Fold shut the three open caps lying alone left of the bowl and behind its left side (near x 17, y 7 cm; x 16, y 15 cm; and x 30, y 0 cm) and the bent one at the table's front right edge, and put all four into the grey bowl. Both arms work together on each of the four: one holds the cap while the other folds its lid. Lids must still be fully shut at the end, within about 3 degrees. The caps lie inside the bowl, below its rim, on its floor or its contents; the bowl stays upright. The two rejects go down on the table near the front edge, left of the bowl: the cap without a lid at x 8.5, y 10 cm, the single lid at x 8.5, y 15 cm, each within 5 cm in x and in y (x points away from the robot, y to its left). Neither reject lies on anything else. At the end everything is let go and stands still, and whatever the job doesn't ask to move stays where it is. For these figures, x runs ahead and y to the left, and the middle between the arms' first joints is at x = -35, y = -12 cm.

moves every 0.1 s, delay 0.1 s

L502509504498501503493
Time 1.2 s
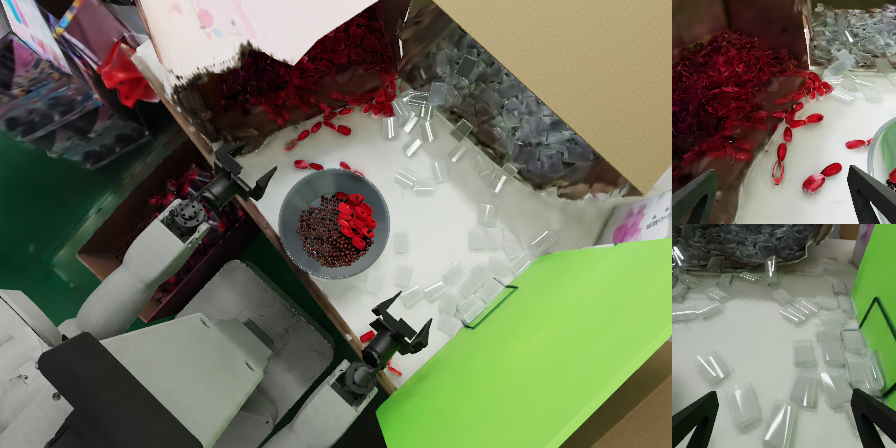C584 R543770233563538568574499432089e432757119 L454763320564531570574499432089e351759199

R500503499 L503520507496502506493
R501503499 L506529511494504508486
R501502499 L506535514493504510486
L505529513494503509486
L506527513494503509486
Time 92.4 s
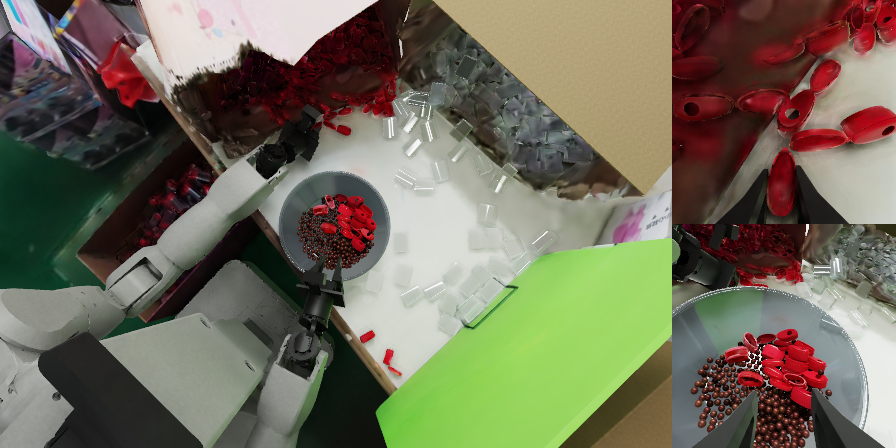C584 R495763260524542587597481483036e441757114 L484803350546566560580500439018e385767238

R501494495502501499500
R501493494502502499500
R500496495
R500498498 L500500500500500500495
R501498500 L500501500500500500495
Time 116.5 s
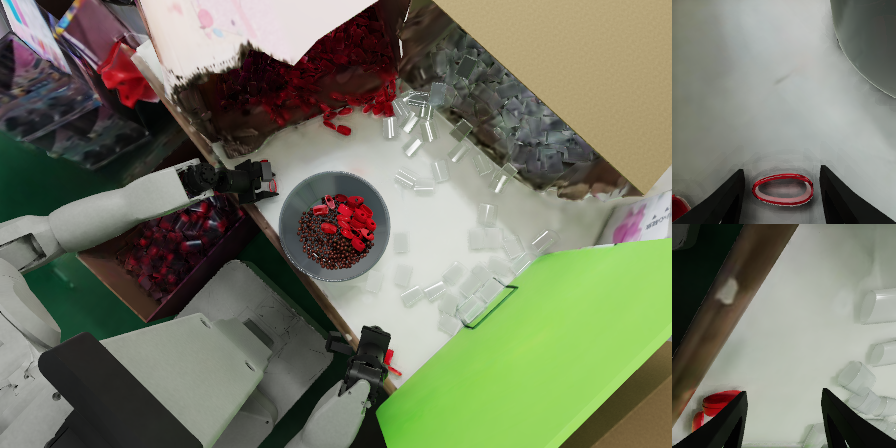C584 R522790211518596523526473593050e446758115 L457802310570571506515494401051e323745257

R512502471487505496500e489502510
R508502479490503497500e492501507
R504501487494502499500e495501504
R501501495e498500502
hold
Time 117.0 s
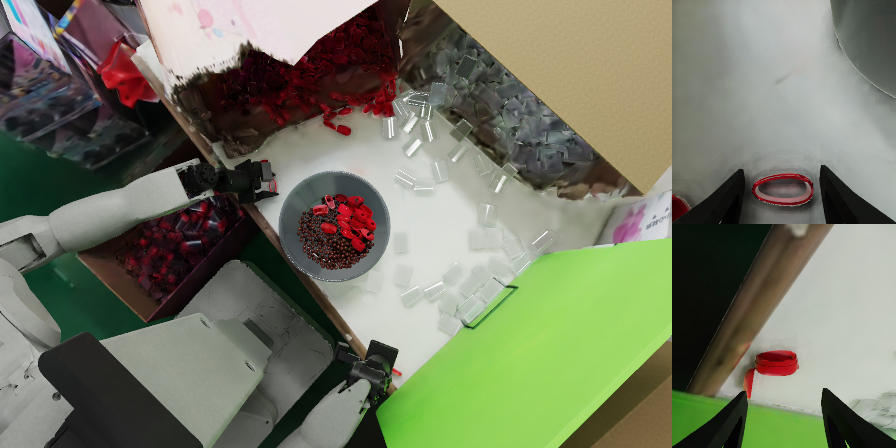C584 R526790200524597504531488594050e441759119 L457802310570571506515494401051e323745257

hold
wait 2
R503510498
R505518498
R504516498
R503512498
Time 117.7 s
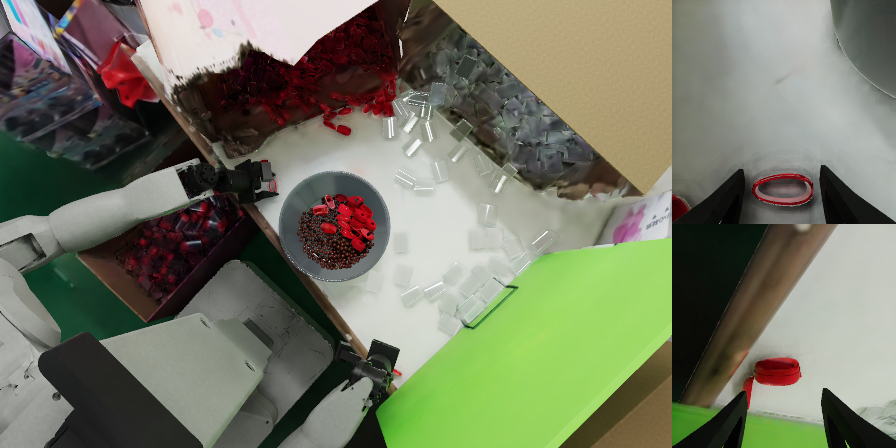C584 R527795200523597504531489594050e442759119 L457802310570571506515494401051e323745257

R504511499
R504511499
R503510499
R503508500
R503506501
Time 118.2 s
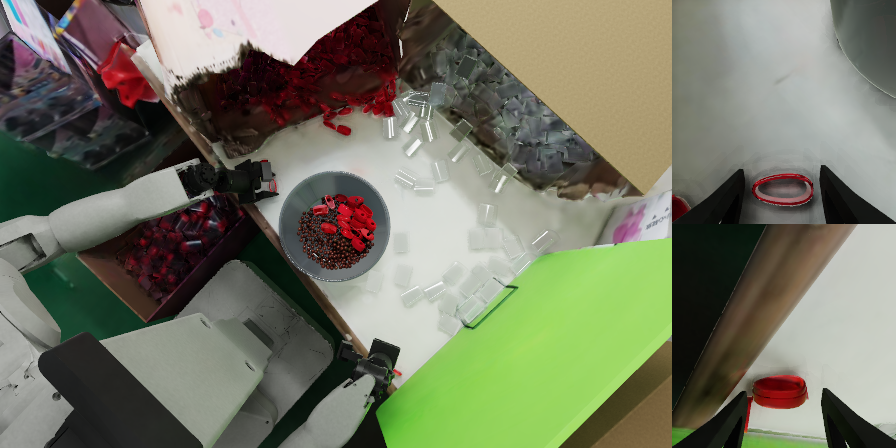C584 R528800200523597504531489594050e442759119 L457802310570571506515494401051e323745257

R503506501
R502507500
R502506500
R501503500
hold
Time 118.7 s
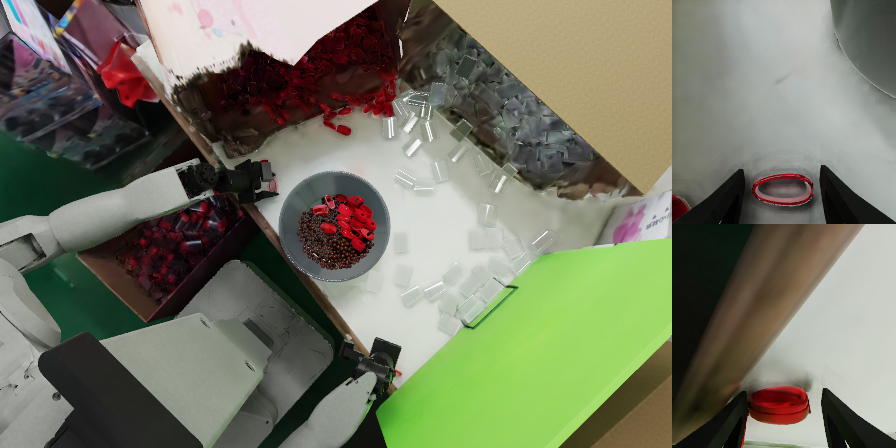C584 R529803200523597504531489594050e442759119 L457802310570571506515494401051e323745257

R501499500500500499493
R501499500500500499493
R500500500500500500489e497500502
R500500500500500500494
hold
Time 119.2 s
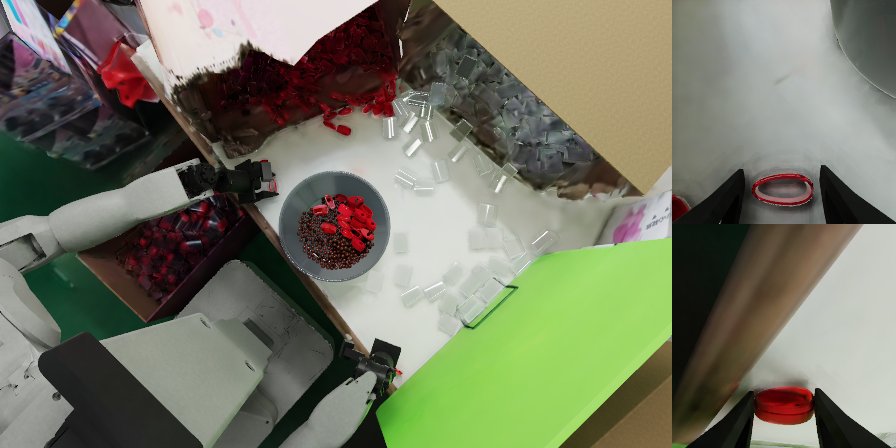C584 R530803200524597503531489594040e442759119 L457802310570571506515494401051e323745257

hold
hold
R500500500500499500493
R500500500500499500493
R500500500500500500493
hold
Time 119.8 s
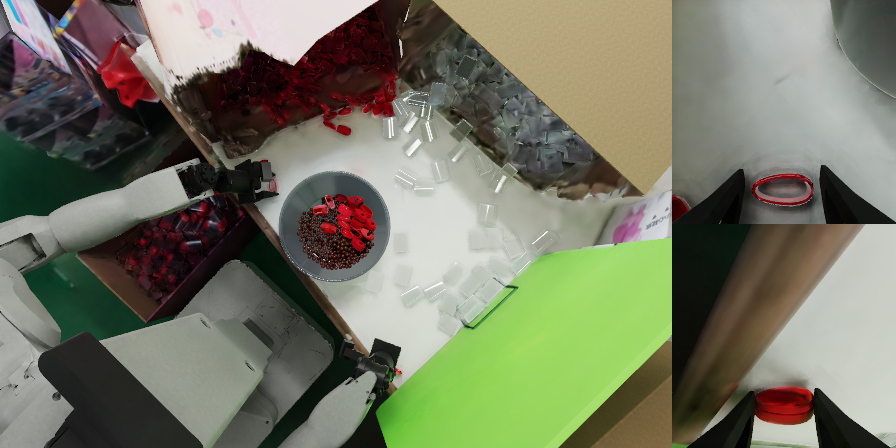C584 R530803200524597504530489595039e442759119 L457802310570571506515494401051e323745258

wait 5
R499490500 L495491500
R498480500 L489482500
R495467507506497500490 L487470497499502498493
R492460514511494500490 L486467494498504497493
R486458520515493502490 L497462487495508493486
R481461523516493505490 L508458484493510489486
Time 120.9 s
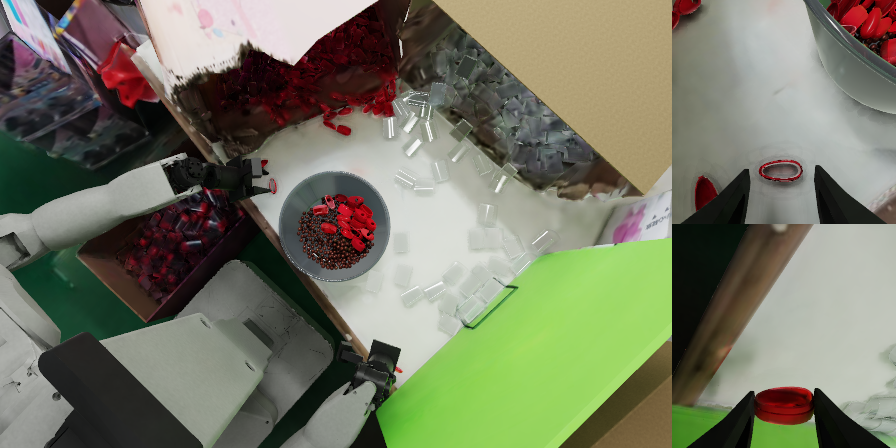C584 R527790204522596514526480594039e442759119 L453790308573568502511491401042e318741259

R479465527517494508490 L516460483493511487486
R480469529517495509490 L521463484494511486486
R482475529515496510490e508503503 L524470485495510487486
R483478529514496510490e514503500 L527475485495510488488
R491485518509497506490 L520484490496507492491
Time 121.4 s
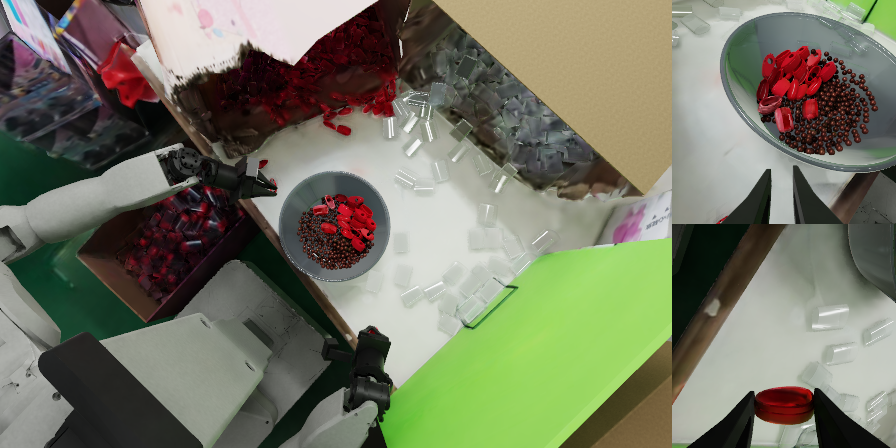C584 R516775217504590543523457587039e440760122 L462773299584550479488479403013e319740263

R490487519509498507490 L521487491496506491493e518513501
R485486526511498510490e514503501 L526487486495509489500e523516500
R489489522509498508490e519501494 L521491488495507492500
R491490520508497508490 L523489489495507491500
R490491522508498511490 L526487489495509489500
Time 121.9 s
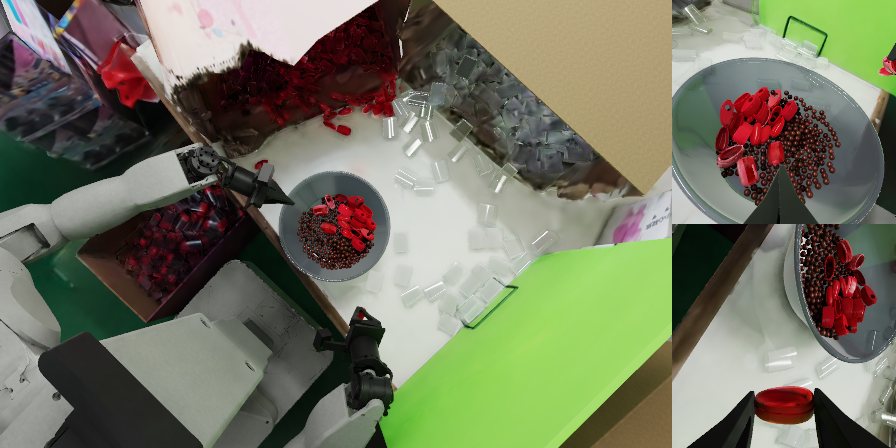C584 R509767228489580558526446580039e446761122 L473767291587534463471474408000e328746264

R490492522507499509490e515502502 L521493491496507493500
R489491525508498509490e518502500 L524490489495507492500
R490491526509497511490 L526488486494510490500
R495496518506498508490 L521493491496507493500
R492492524508498510490e511504509 L523490490495507493500
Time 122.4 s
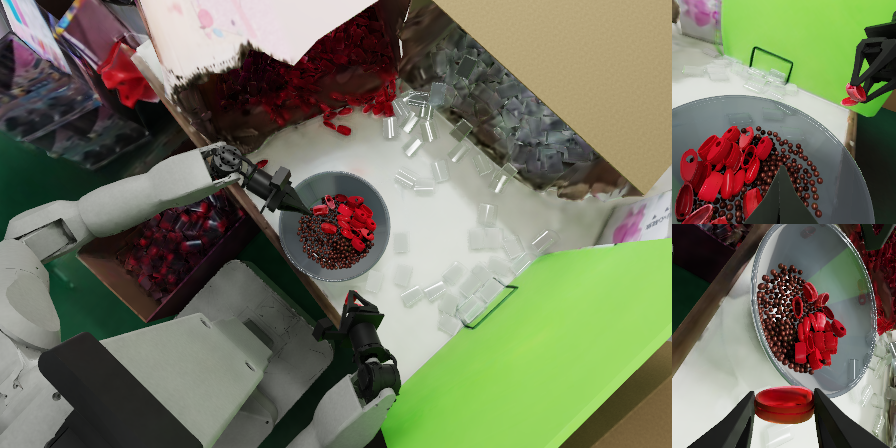C584 R504763239473569568534441573039e452763124 L484763284583517448453471416000e339751267

R489491529510497513490e512504511 L524488486493510491500
R492494521506498509490 L520494491495507493500
R497495523506499508490 L512495497498502496500
R492491530509497512490 L501497501
R492492526507497510490e509504515 L498500502
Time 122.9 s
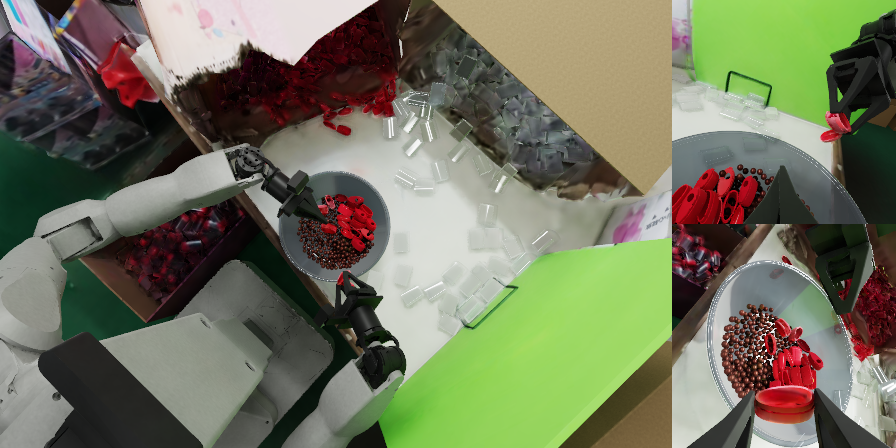C584 R500760251459553575542438566039e455765131 L492760279579505438442471424000e350755268

R497492527507498509490e513504517 L499500502
R498489529508497511490 L499500502
R499492525506497510490 L499500502
R500490529506497509490
R500487532508496510490
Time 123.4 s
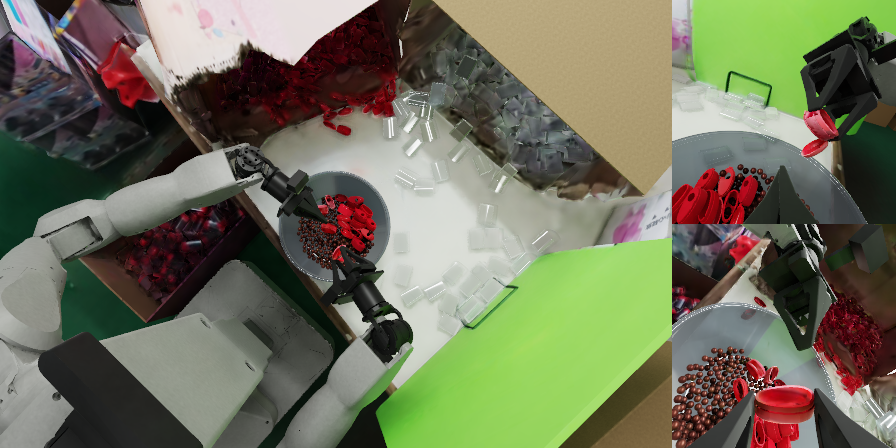C584 R498756264448534578551439561039e459767142 L492760279579505438442471424000e350755268

R500486532508496510490
R504488528505496507490
R505489521504497505490e518500518
R505490517503498504490e518500513
R505493513502498503490
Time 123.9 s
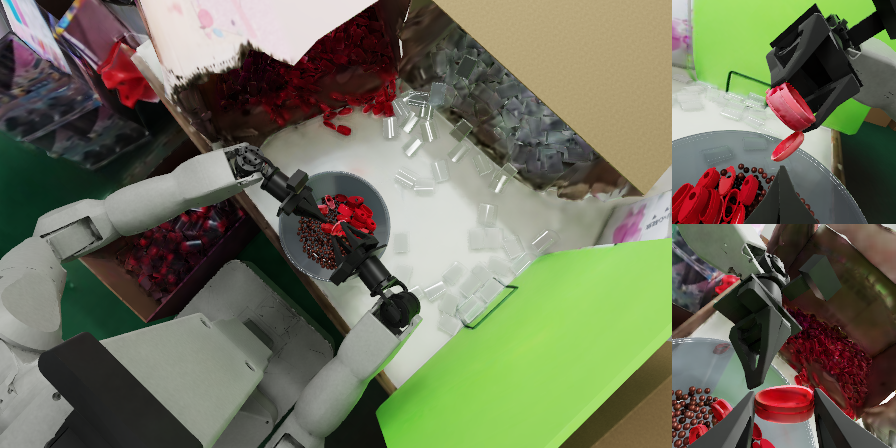C584 R498749277439518577556441558039e463767154 L492760280579505438442471424000e350755268

R504496510501498502490
R503496509502499502490
R503496508
R502497507501499501490e510499504
R502496507501498502490e511499504
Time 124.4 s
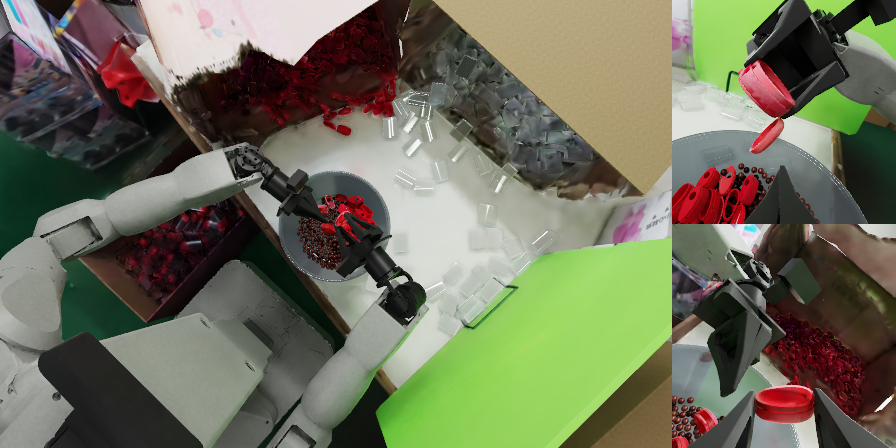C584 R500747281437514577557441558039e467767158 L491760280579505438442471424000e350755268

R502495507
R504498504
R502499502
hold
hold
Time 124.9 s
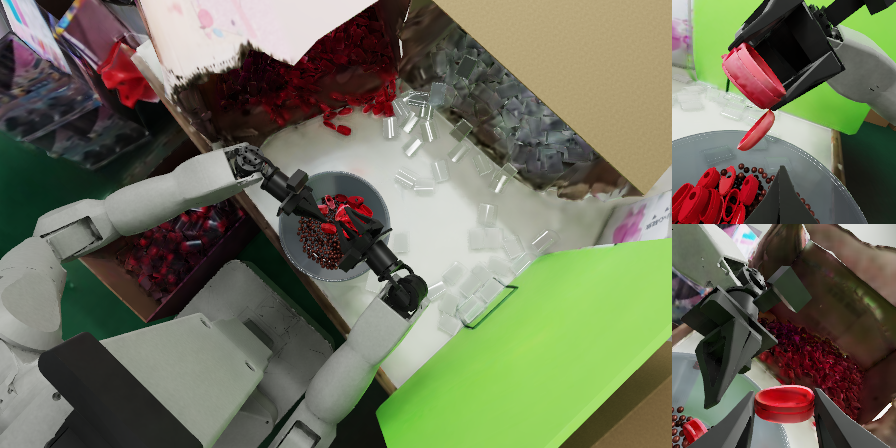C584 R500745283436512576557441558039e470767160 L492760280579505438442471424000e351755268

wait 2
L508499494
L516498488
L521499491
L524498496
L522497510
L520494517
L517489517
